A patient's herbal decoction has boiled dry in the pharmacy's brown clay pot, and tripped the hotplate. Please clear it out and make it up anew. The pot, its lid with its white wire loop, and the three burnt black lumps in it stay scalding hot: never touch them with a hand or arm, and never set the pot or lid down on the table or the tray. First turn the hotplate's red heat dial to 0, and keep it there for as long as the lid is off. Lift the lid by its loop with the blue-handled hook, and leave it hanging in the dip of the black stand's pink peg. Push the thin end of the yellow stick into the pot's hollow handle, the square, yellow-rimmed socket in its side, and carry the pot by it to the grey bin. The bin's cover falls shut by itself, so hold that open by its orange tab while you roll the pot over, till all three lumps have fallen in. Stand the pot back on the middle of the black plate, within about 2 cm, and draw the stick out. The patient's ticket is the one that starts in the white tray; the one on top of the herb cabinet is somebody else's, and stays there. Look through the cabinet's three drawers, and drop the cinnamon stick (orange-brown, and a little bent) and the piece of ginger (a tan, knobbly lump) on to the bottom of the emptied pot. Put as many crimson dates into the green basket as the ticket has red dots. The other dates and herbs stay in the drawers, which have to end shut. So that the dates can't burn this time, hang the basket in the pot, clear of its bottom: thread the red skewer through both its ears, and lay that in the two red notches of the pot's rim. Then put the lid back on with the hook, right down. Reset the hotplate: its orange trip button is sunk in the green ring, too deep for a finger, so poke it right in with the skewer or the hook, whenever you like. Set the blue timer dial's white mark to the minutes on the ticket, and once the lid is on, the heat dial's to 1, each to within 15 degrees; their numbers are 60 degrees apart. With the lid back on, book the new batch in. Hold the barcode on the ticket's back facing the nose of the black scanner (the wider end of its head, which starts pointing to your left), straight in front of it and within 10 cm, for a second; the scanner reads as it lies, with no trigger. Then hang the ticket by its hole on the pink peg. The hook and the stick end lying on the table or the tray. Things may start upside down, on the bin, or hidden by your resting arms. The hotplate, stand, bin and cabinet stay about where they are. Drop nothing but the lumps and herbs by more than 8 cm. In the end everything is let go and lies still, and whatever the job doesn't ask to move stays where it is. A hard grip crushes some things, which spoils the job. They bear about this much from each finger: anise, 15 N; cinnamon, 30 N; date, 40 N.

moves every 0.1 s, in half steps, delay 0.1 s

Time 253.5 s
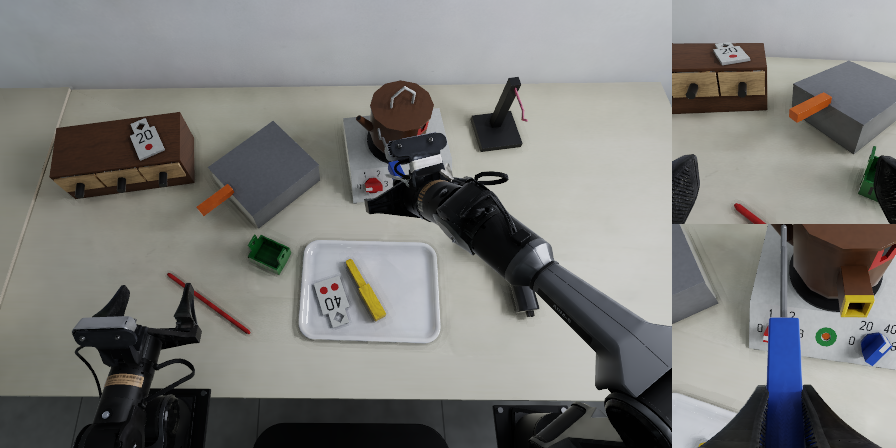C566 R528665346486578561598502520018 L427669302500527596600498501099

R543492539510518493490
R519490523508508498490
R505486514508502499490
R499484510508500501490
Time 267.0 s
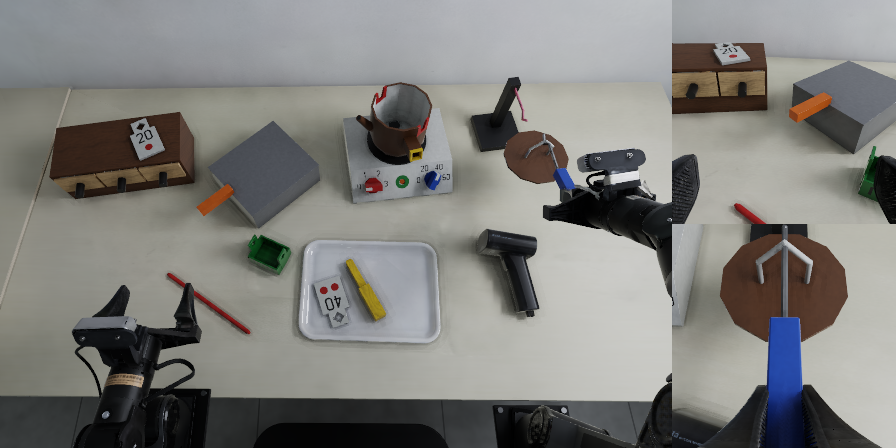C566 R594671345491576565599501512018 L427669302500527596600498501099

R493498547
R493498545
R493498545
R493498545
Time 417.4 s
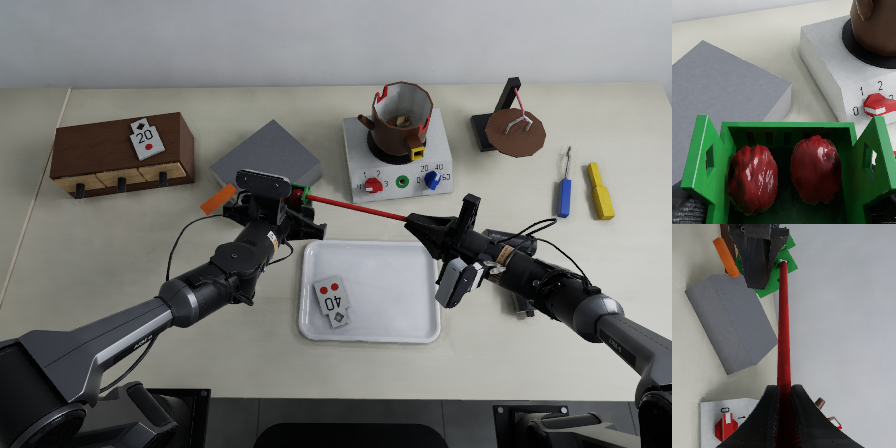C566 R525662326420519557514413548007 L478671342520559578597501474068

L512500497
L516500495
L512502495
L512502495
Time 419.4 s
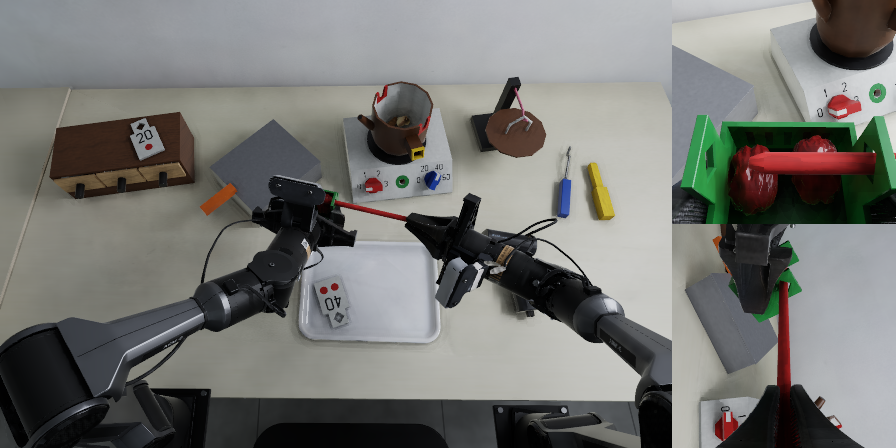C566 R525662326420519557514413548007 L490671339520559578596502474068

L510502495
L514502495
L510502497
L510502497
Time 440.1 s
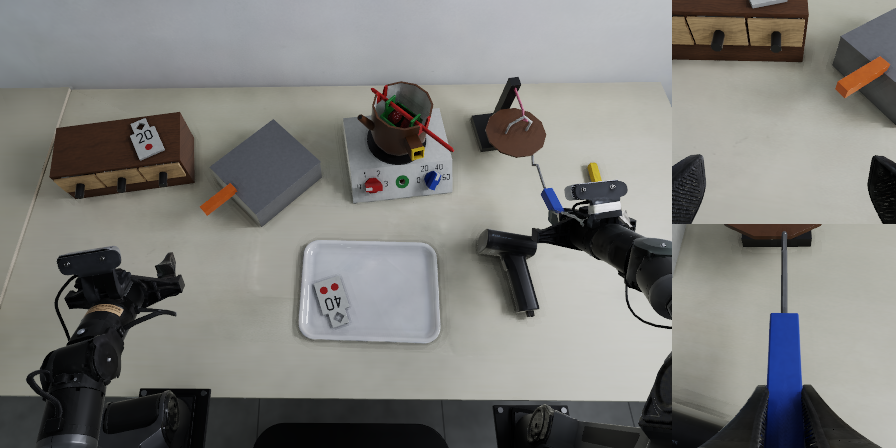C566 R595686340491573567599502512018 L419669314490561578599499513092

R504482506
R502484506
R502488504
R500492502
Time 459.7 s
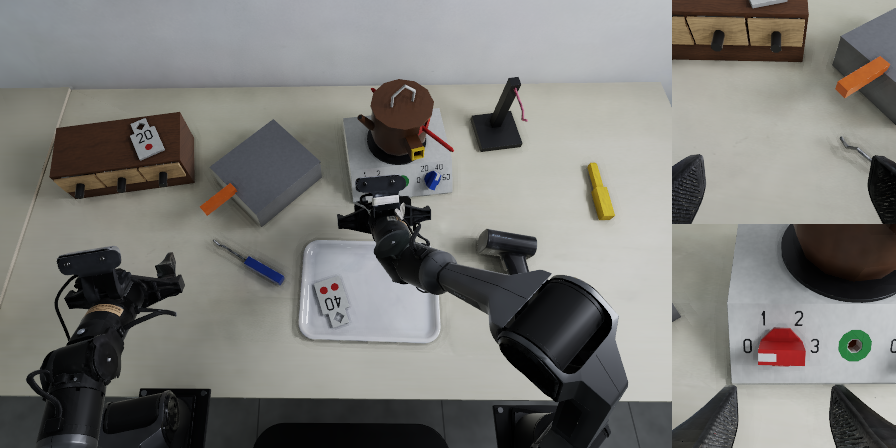C566 R516694353494565576600499509051 L419669314490561578599499513092

hold
R500504504
R499508510
R497518522500500502500
R494530532
R493542541498498502500
R491548543496496502500
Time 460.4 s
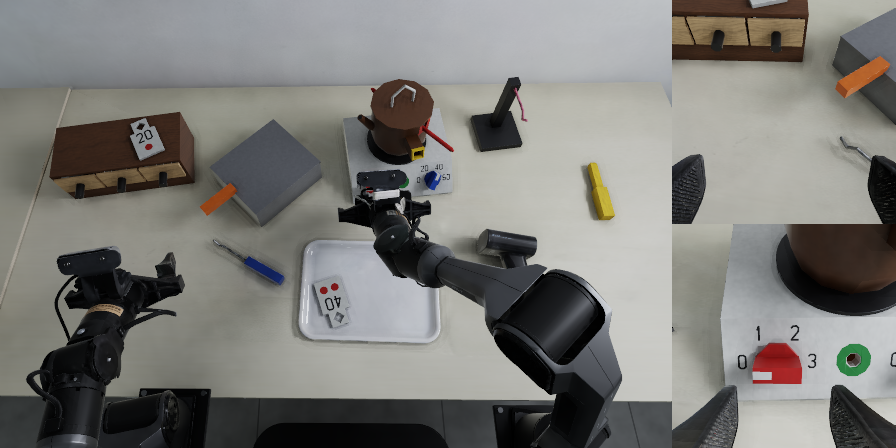C566 R516696359495564577600500507051 L419669314490561578599499513092

R490546537496494502500
R490542531496496502500
R489534521496496502500
R491528513
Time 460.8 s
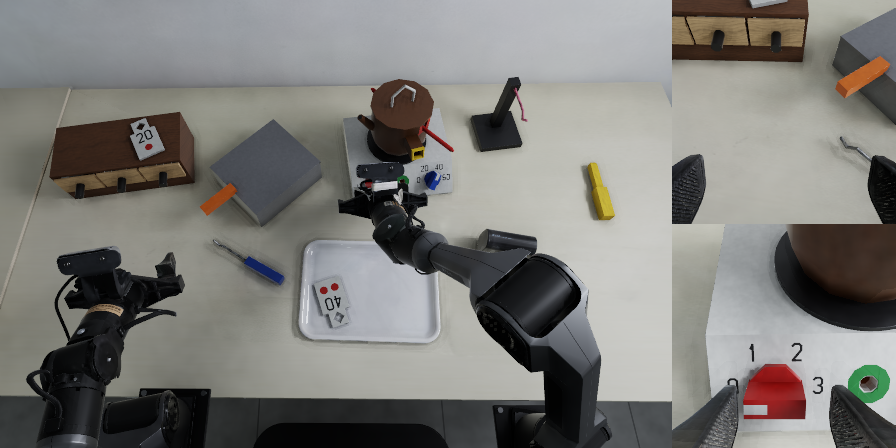C566 R516701364493564577600501508051 L419669314490561578599499513092

R492520504496496500495
R494518500496496500495
R494516498496496500493
R494516496496498500493
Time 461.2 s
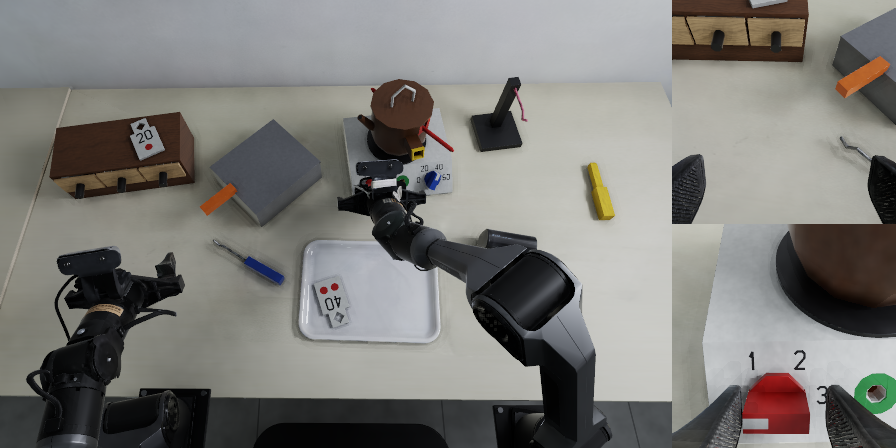C566 R516701365493564576600501508045 L419669314490561578599499513092

R494516496496498500493
R494516496496498500493
R496514496496498500493
R498512496498498498493
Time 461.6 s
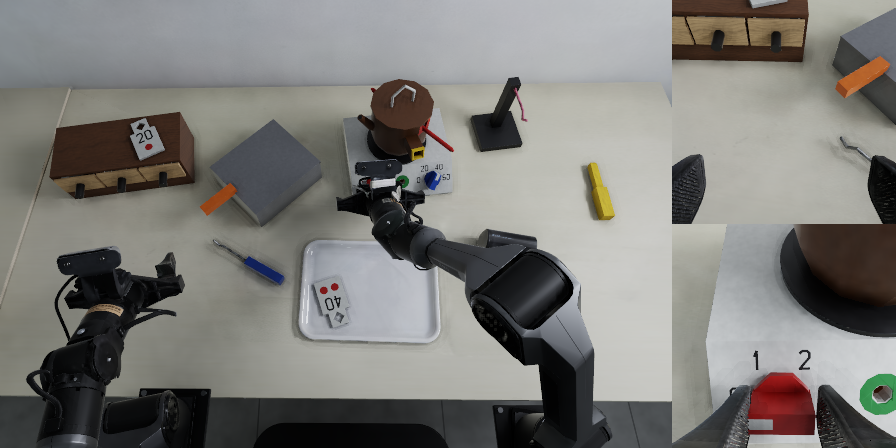C566 R515702365492565576600502509034 L419669314490561578599499513092

R502508498498500498493
R502508498500500498495
R502506498500500500495
R502506498498506506507
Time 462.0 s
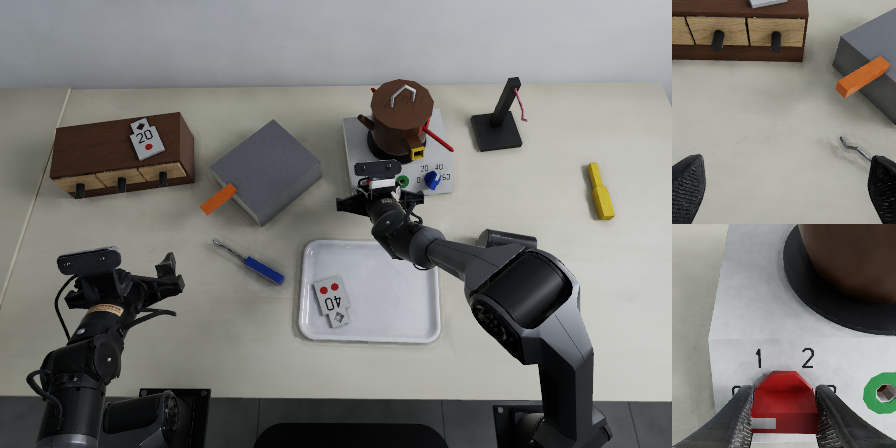C566 R515702365491565576600502509034 L419669314490561578599499513092

R502506498497510512500
R502506498496526530500
R502506498493538547500
R500506498492550561500
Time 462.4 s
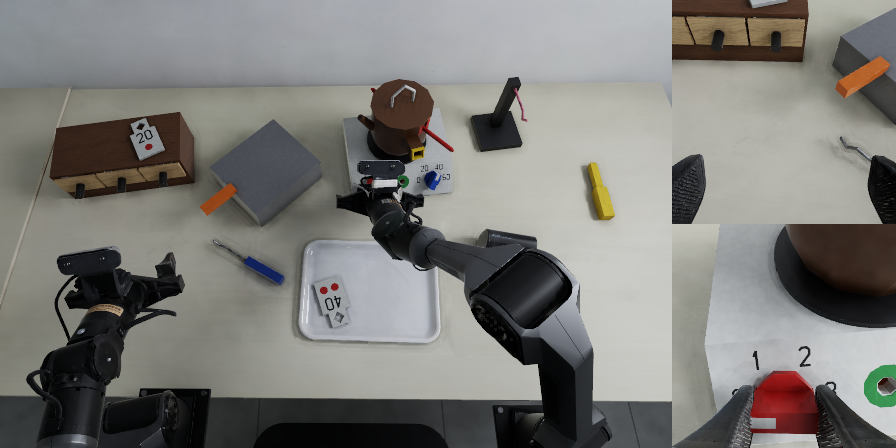C566 R515702365492565576598520494034 L419669314490561578599499513092

R500506498490556569500
R500506498490558571500
R498506498490556571500
R498504498492548561500
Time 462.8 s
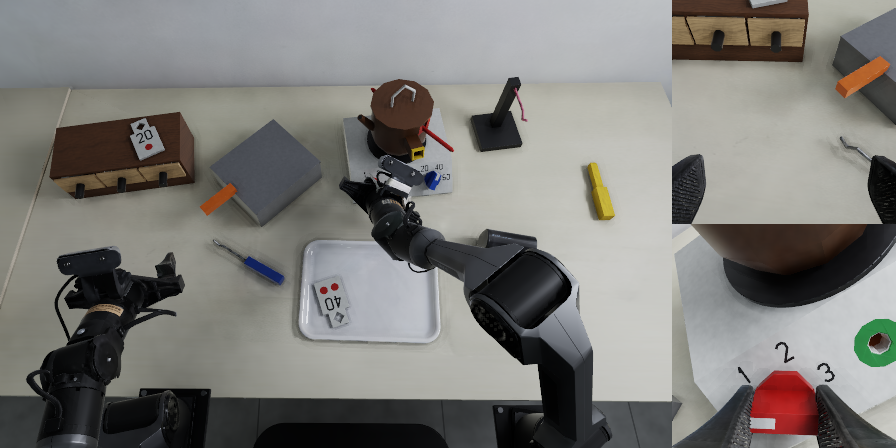C566 R515702365492565576580549466035 L419669314490561578599499513092

R496504498491542553500
R496504498494528536500
R496502498496520526500
R496502498497510514500
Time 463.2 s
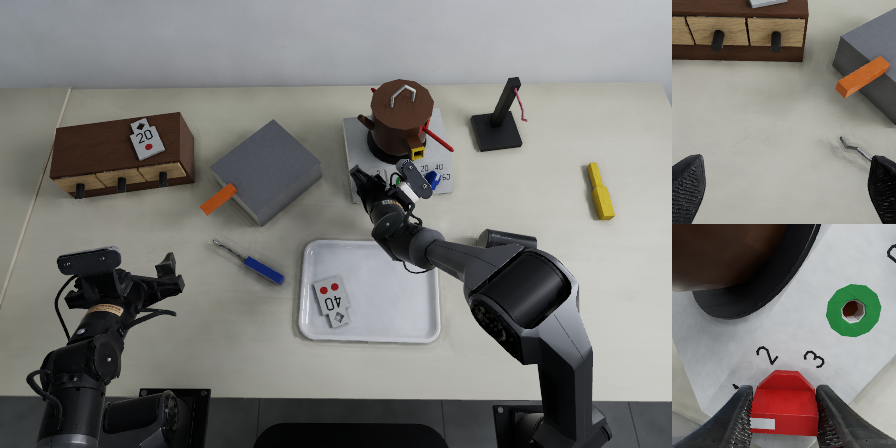C566 R516703365492565575558565451035 L419669314490561578599499513092

R496502498499504508500
R496502498500502504517
R494502498500500502517
R496500498500498500510
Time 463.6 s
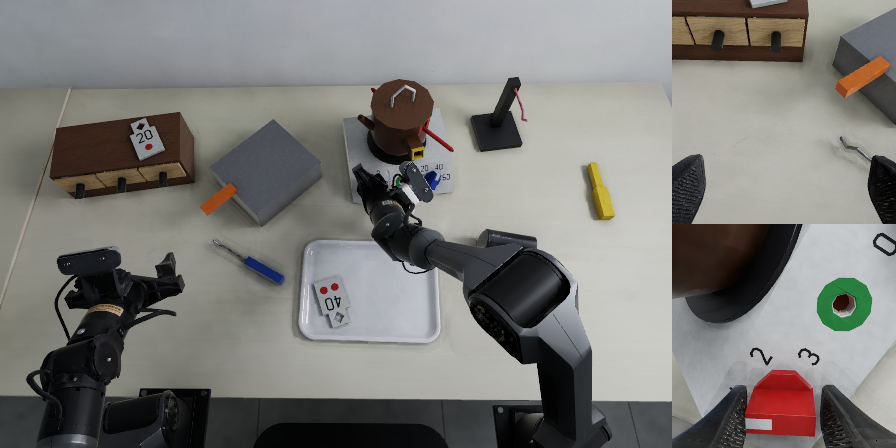C566 R516704365492566575555566448051 L419669314490561578599499513092

R494494500
R494492500
R496494500
R496494500
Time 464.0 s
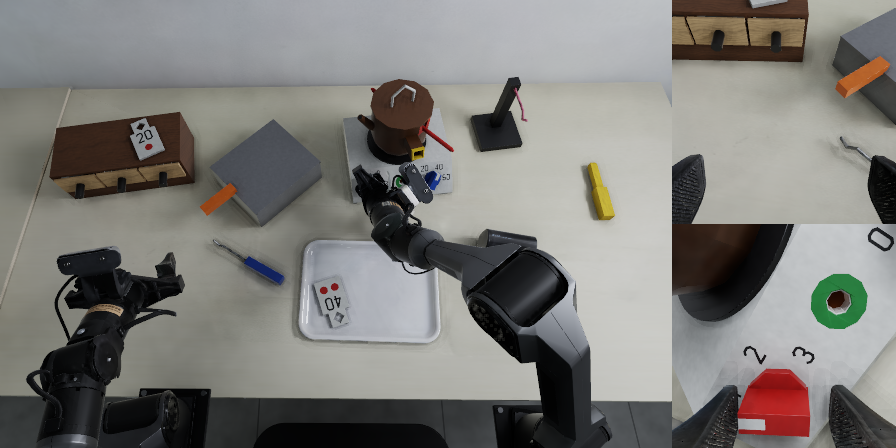C566 R516704365492566575555565449051 L419669314490561578599499513092

R498494502
R498494502
R498494500
R500496500
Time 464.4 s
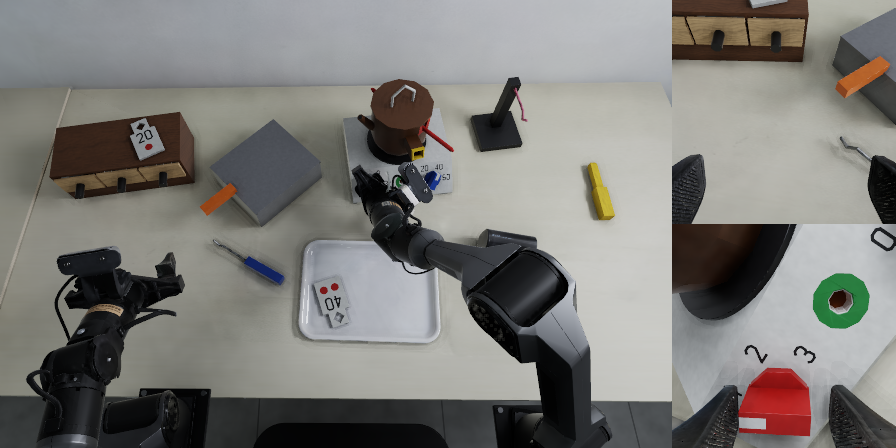C566 R516704365492566575556565449051 L419669314490561578599499513092

R500496502
R500496502
hold
hold
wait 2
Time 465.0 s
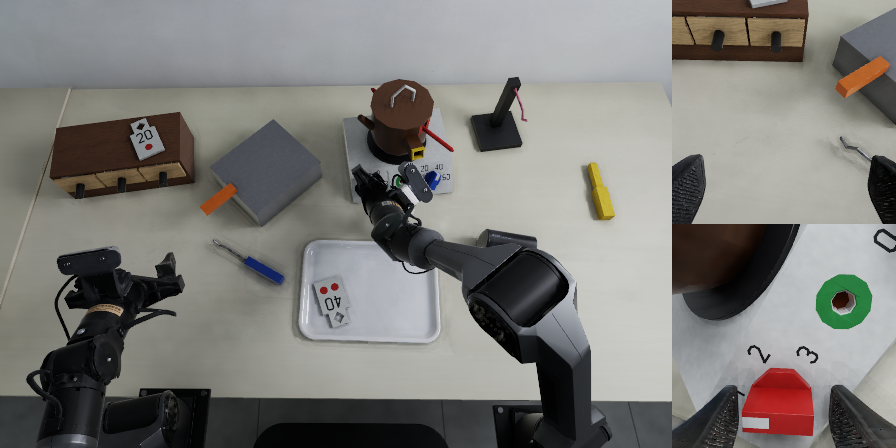C566 R515704365491565575556566449051 L419669314490561578599499513092

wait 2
R501494492 L504502500498500500495
R501490486 L508504499498500500495
R506476470 L518506499496498498493
R509468451 L526510498494498498493
R523444450502496498500 L536514496490494497493
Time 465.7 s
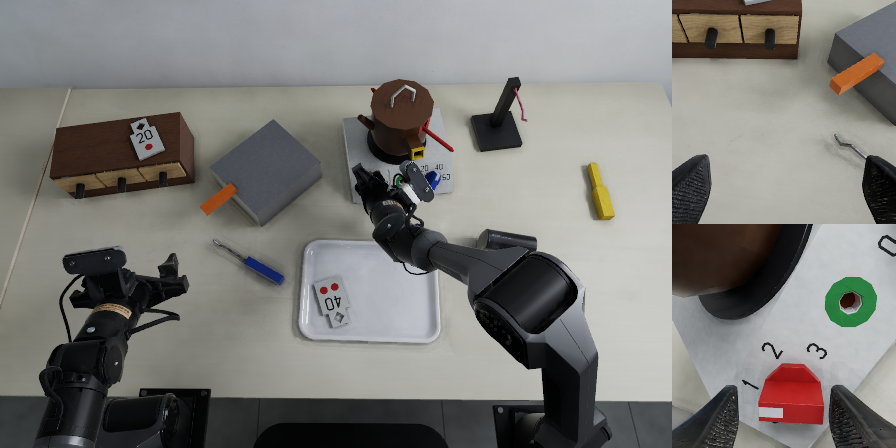C566 R515698361490565576555567450051 L423671313492563577599499512081

R538422460508490498500 L540516496488492497494
R561402476514482493500 L552520495486488497500
R579394489519476491500 L562522494484488497500
R595396484521472483500 L588530491478486495500
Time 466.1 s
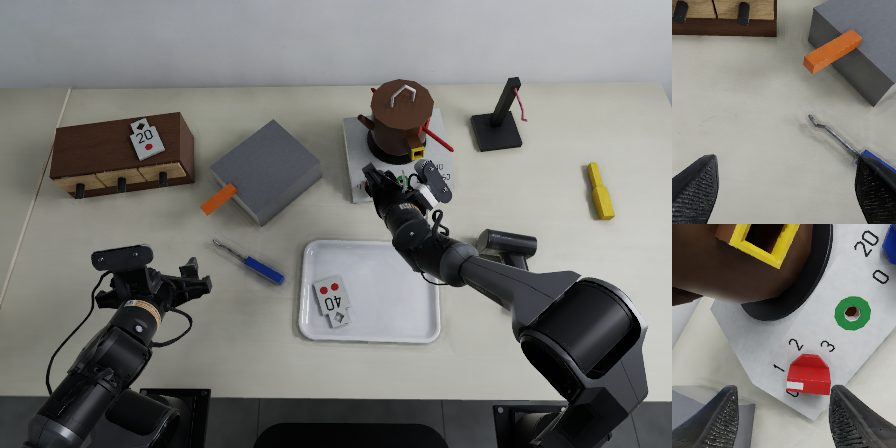C566 R522682357484559579558570459051 L432674313492570571599497513077

R603404474521470479500 L608536489472484496500
R605420451516470471500 L627544486468484494500
R608432437514472467500 L635548486466482494500
R611456421512474461500 L641550481463482492500
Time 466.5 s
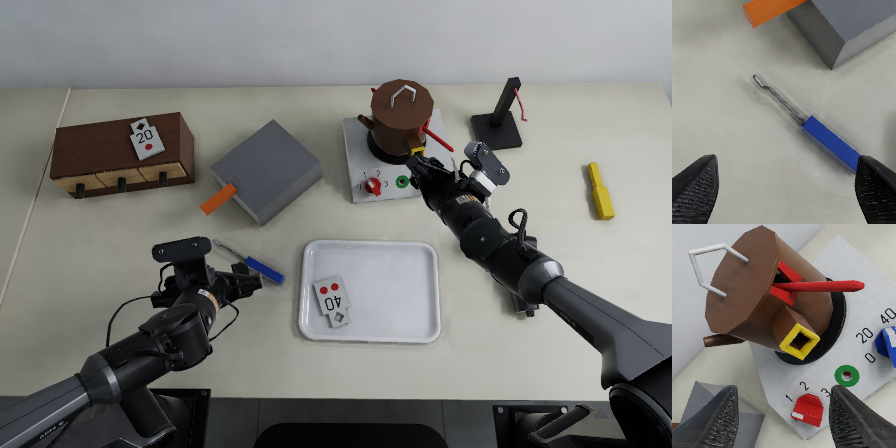C566 R541663350477551583573565480051 L457682312492583555598497519077

R613472411509476455500 L641552479463482492500
R612494401505482452500 L639550479463484492500
R612508397501486448500 L637550479464486494500
R608526393497492446500 L617544481466488496500
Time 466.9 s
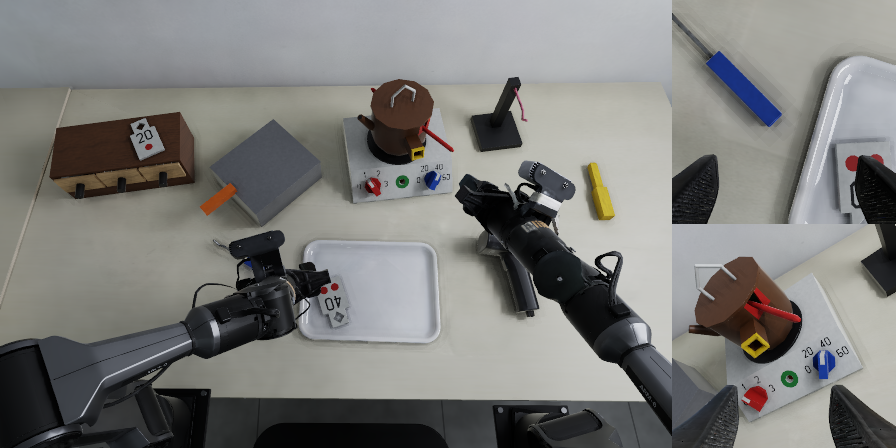C566 R560659334481552583589545492051 L482690310493593537596496528077

R607536391493496446500 L599538480470490498500
R605548391489502447500 L565526484478494499500
R602552393487506447500 L539518486484496501500
R586552408485508453500 L515508489490498503500
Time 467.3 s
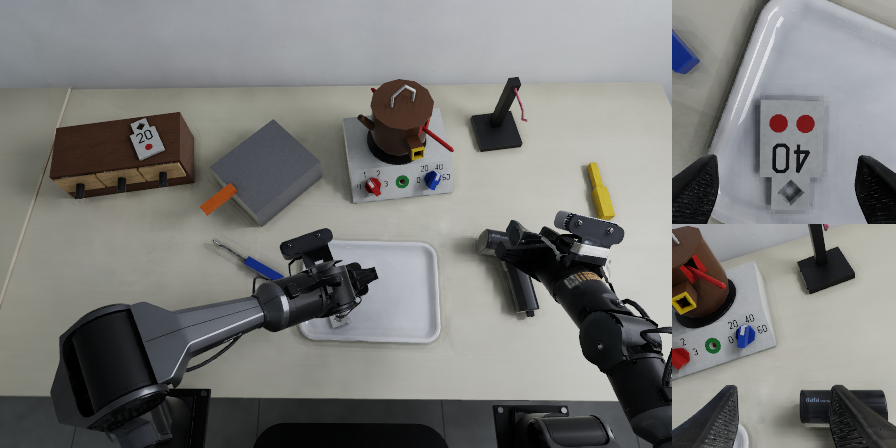C566 R576665316498559581598517490051 L494695309494596527595497532077

R575548423486510461500 L501504492494500502500
R553536447488510475500 L496502492
R538528462491506483500 L494502494
R521518481495504490500 L494500494
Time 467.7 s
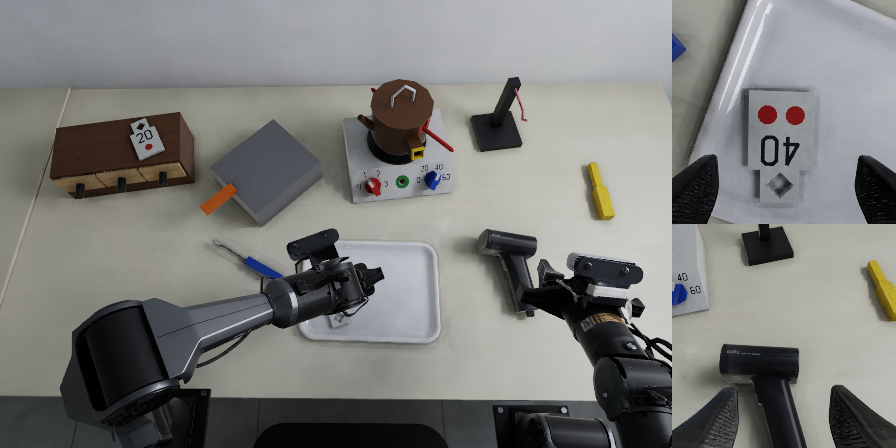C566 R584668308510561578599502486051 L495695308494596526595497532077

R509514489496502496500 L494500494
R502510496 L494500494
R502508498 L494500496
R502508498 L496500498
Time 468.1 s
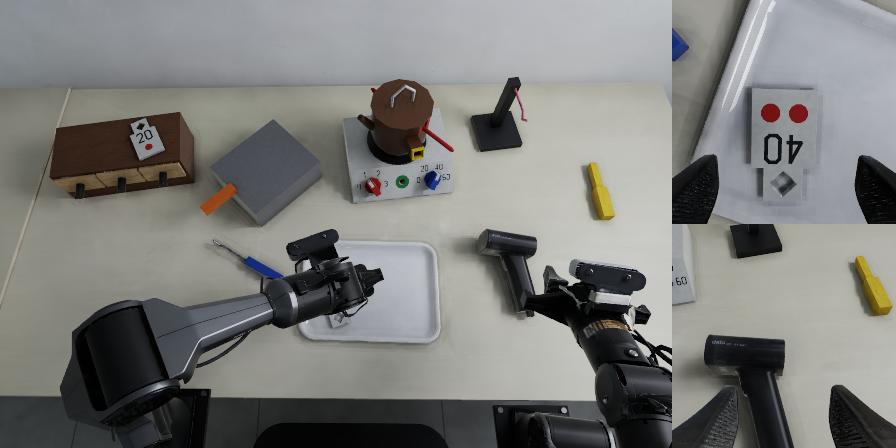C566 R585669307511562578599500485051 L494695308493597525595499531077

R502508498
R500508498
R500506500
hold
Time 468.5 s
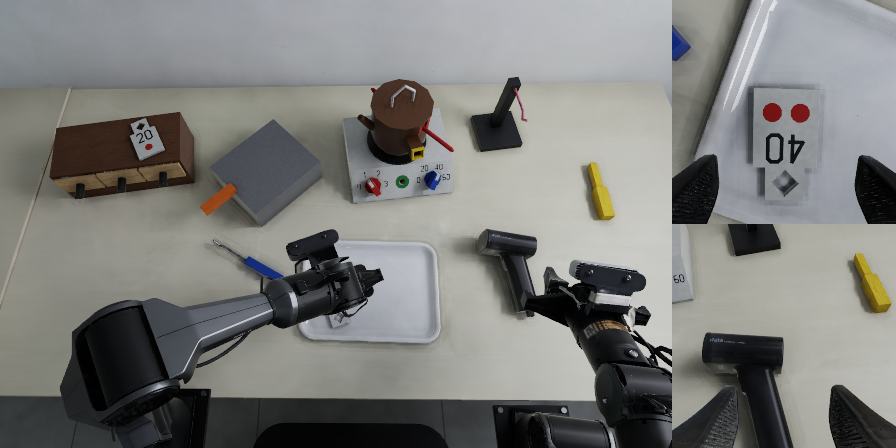C566 R585670306512562577599500485051 L494695308493597525595499531077

hold
hold
L498508500500500502495
L498516502500500502495
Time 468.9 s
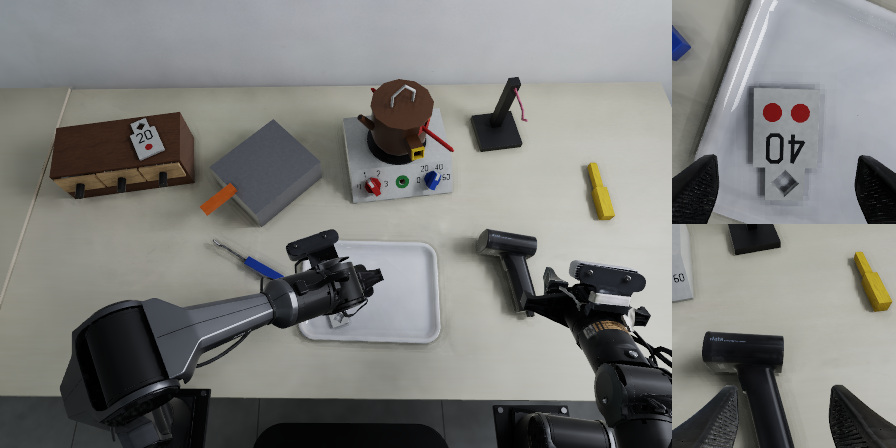C566 R585670306512562577599501485051 L494695308493597525595499531075

L499540508500500502495
L499562514500500500495
L501568516502500500495
L503562518
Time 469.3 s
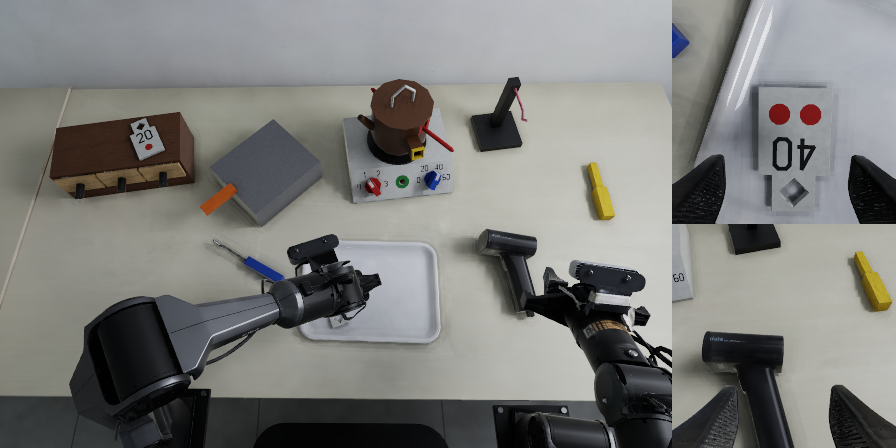C566 R585670306512562577599500485051 L493704308491597523595502530068

L501548518
L501540516
L501528514
L501522512
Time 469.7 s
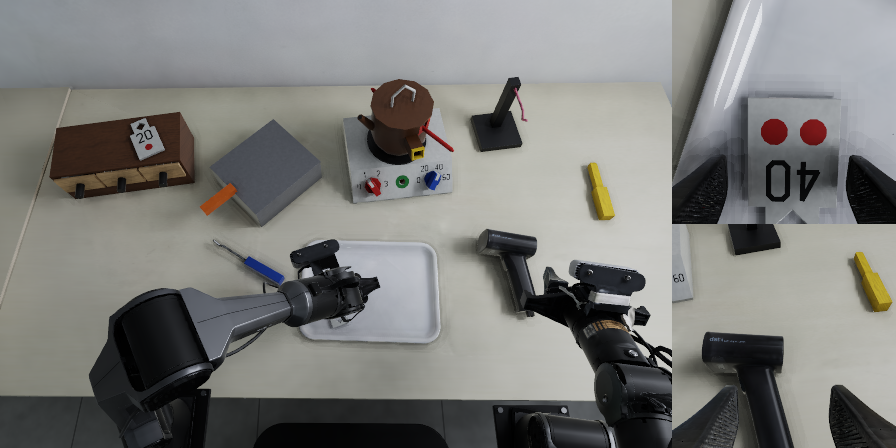C566 R586670306512562577599500485051 L493709309491597524595501530067

L501514510502498498495
L501510508502498498495
L501506508502498498495
L501506508502498498495
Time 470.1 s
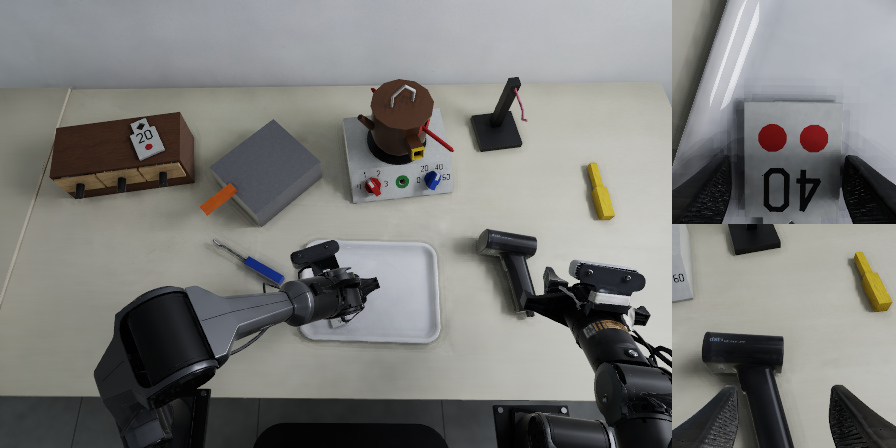C566 R586670306512562577599500485051 L493710309491597524595501530062

L499506508500498498495
L501506508500498498495
L500504506500500500495
L500504502500500500495
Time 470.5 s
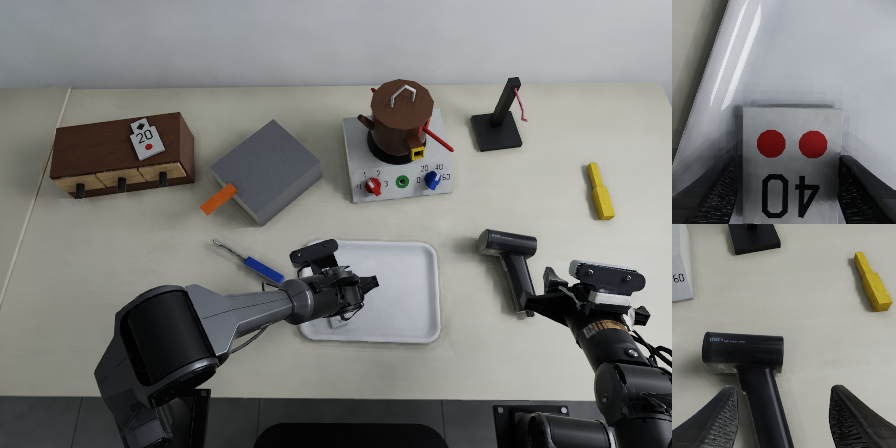C566 R586670306512562577599500485051 L493711310492597524595500531054

L500500502500500500495
L500500502502500500495
L500500500500500500495
L500500500500500500495
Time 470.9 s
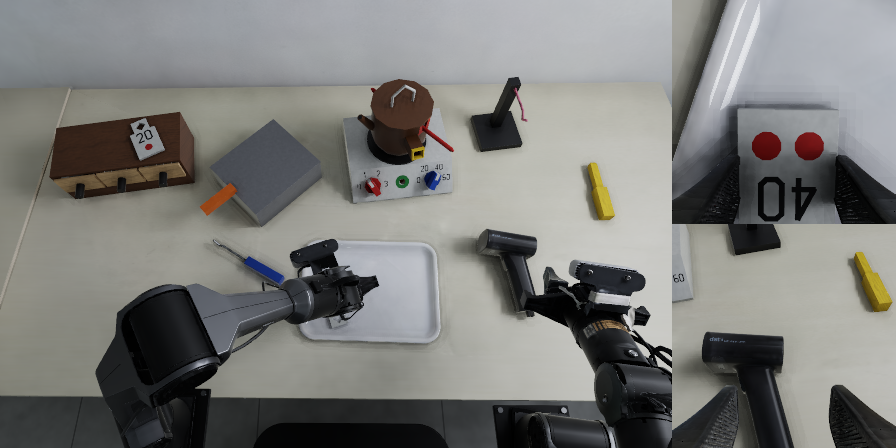C566 R586670306512562577599500485051 L493711310492597524595500531052

L500500500500500500507
hold
hold
hold
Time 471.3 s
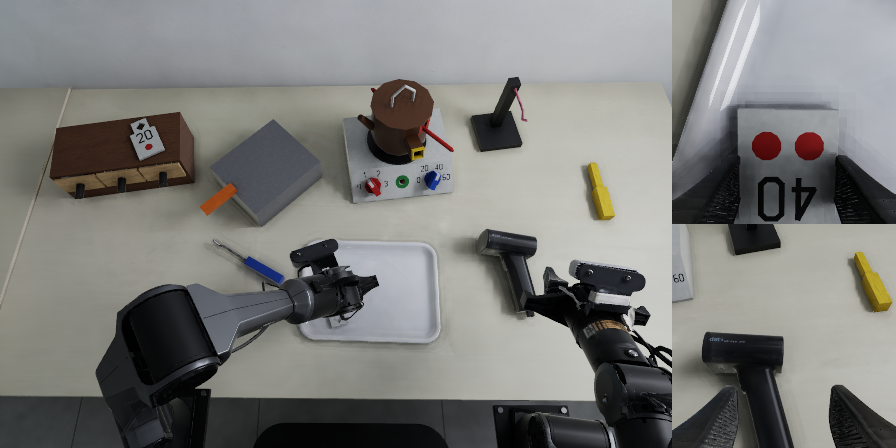C566 R585670306511562577599500485052 L493711310492597524595500531052

hold
R488494499502492498505 L500490500
R476490500504484498505 L500482500
R444474498506464496500 L500456498498498498500
R416460495510446493500 L502430496498496496500
R389448493513430491500 L499416482483478481500
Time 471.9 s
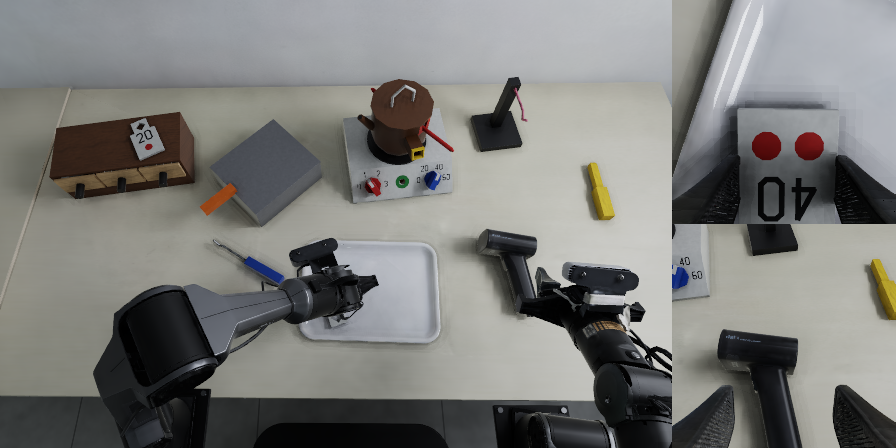C566 R579668306502561579600499499055 L493707310492597524595500531052

R375438492515420491500 L496416466468462468500
R367434490517416489500 L503422458457450453500
R365432488517414489500 L513426453454446445500
R365436488515414491500 L526422460456446441500
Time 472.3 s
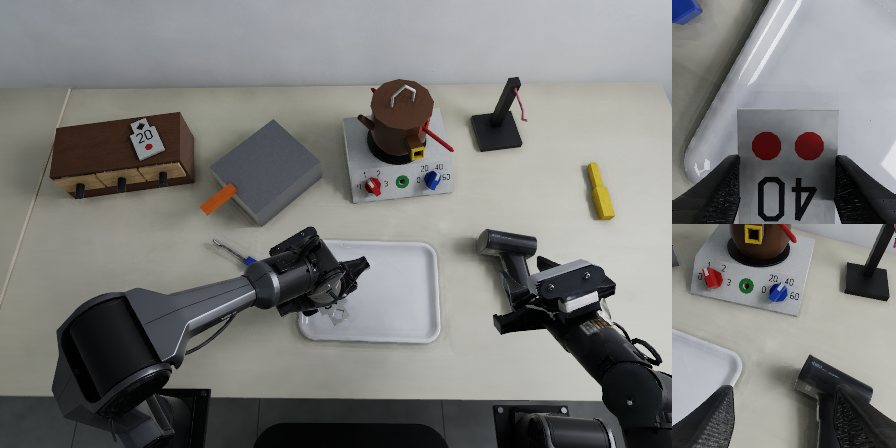C566 R560659306470555578591491541055 L493695306510599506582489556052

R365440486513414491500 L532416466458446437500
R365440484515414491500 L539400480464448432500
R365440482515414491500 L542388491469450428500
R369440482515416491500 L541376507475452427500
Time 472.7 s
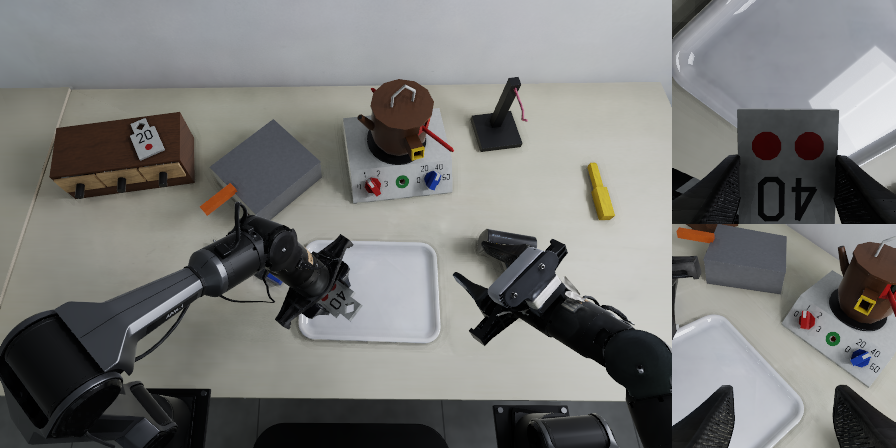C566 R539650305441552561562481576055 L497681303544589494554478582052

R372440480513416491500 L537368518479452425500
R388448479512426493500 L527376522486460435500
R404456478510436495500 L519386523490466442500
R431468480506454498500 L511414517495478458500
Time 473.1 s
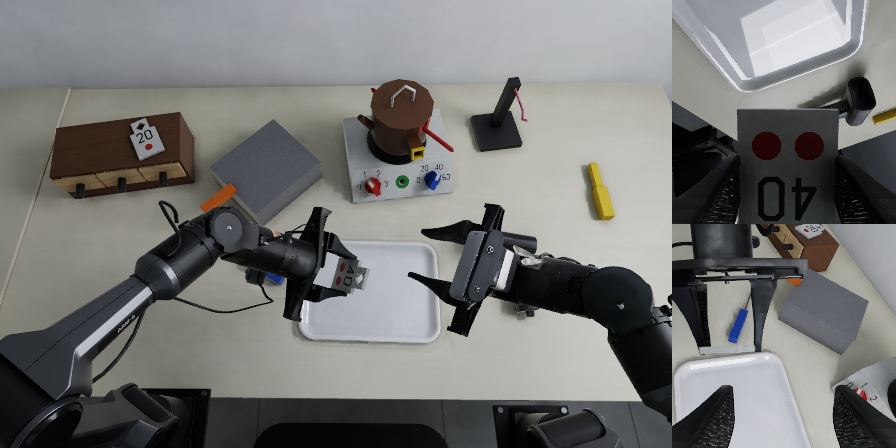C566 R520642305423553535524473593055 L501662309575566504519473594052

R451476481504466498500 L507436510498486468500
R471484482502480500500 L504460502501494482500
R483488483500486500500 L504474496501498490500
R491492485498490500500 L504482494502502494500
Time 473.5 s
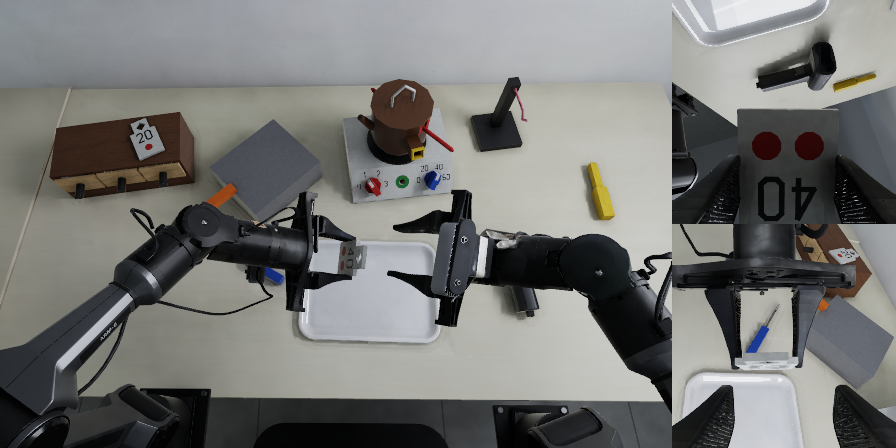C566 R516640305421553529516471594055 L501657310580559508511473596052

R491492487498492502500 L504484494502502494500
R493494486498494502500 L504484494
R493494486 L503484492
R495494488 L504488494
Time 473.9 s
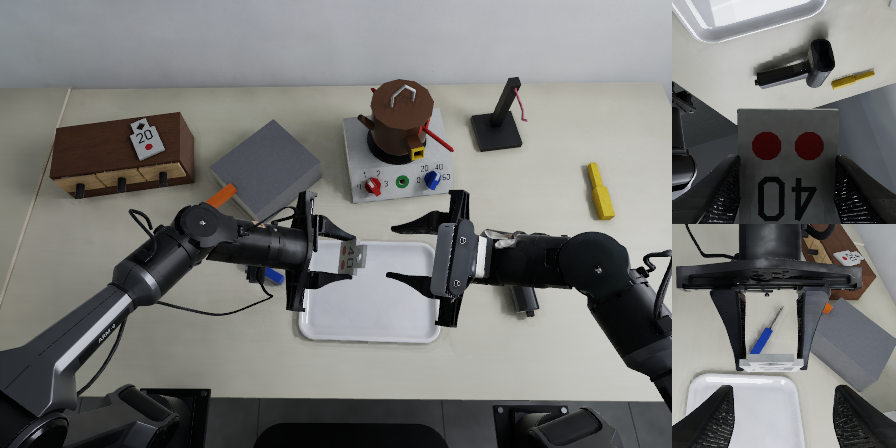C566 R515640304420553528514472595055 L502656310581558508511472595052

R496494492 L502492494
R498496496 L502496496
hold
hold
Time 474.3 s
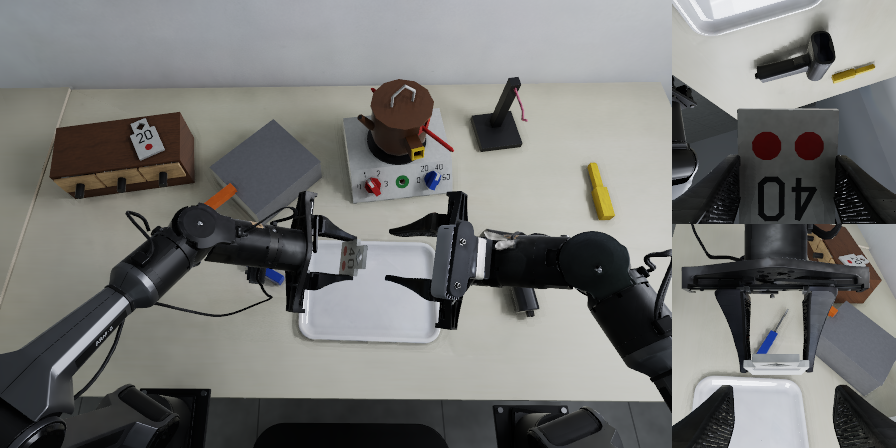C566 R515639303419553526513472595055 L502655309582557507511472595052

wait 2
R494504500500500498500
R488506501500500496500
R474516504499502490500
R467528512499504484500
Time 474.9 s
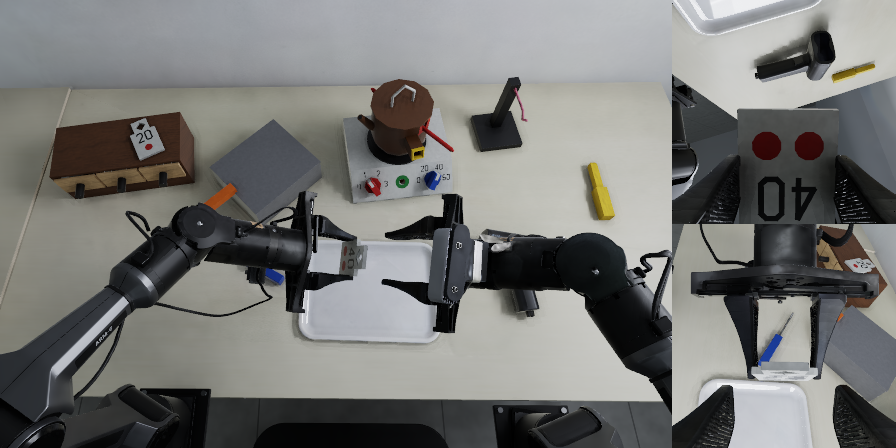C566 R511640301420555524509472596055 L502655309582557507511472595052

R463536520501506486500
R463538524501506488500
R469530524501506492500
R473524522502506496500
